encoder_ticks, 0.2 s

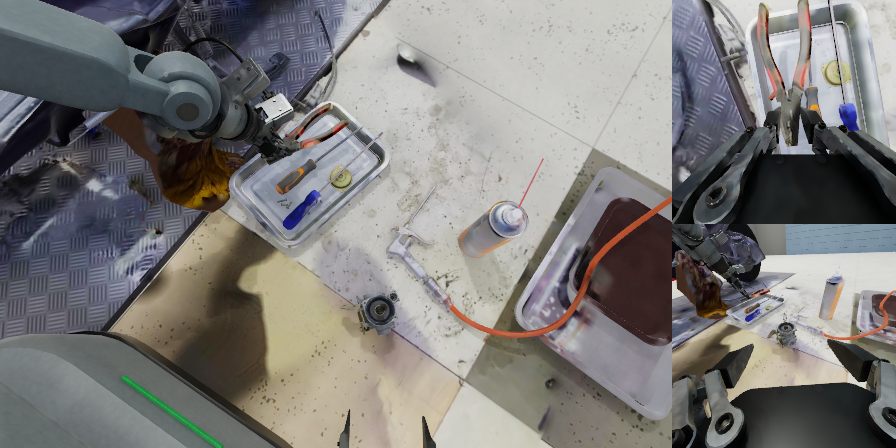R joints -124 67 36 97 13 30 -20, 172 -247 179, 82 39 -42, 43 -90 0, 101. L joints 13 -53 69 -76 -88 23 -23, 492 138 68, 36 -17 -92, -43 -90 0, 27. Camera 220 -132 750, 26 14 -96, 50 -87 1
643,2805,2456,3156,2196,2394,1817,101,2194,1450,2831,1178,1051,2315,1788,27

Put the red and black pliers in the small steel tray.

643,2805,2456,3156,2196,2394,1817,101,2208,1424,2839,1234,1063,2302,1814,0
